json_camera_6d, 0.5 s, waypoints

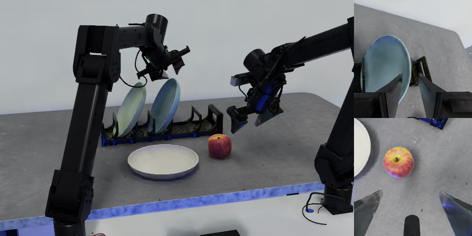R 193 24 1261, -29 70 65, 80 -20 57, 90. L -17 -134 1393, 30 34 89, 89 -44 -14, 26. Camera 558, 0 -94 -34
{"right": {"position": [0.193, 0.024, 1.261], "rotation": [-0.529, -0.686, 0.500, 0.797, -0.200, 0.570], "gripper": 0.090}, "left": {"position": [-0.017, -0.134, 1.393], "rotation": [-0.344, -0.832, 0.435, 0.888, -0.439, -0.137], "gripper": 0.026}}

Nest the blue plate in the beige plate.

{"right": {"position": [0.193, 0.024, 1.261], "rotation": [-0.529, -0.686, 0.500, 0.797, -0.200, 0.570], "gripper": 0.090}, "left": {"position": [-0.003, -0.117, 1.427], "rotation": [-0.344, -0.833, 0.434, 0.888, -0.439, -0.138], "gripper": 0.026}}
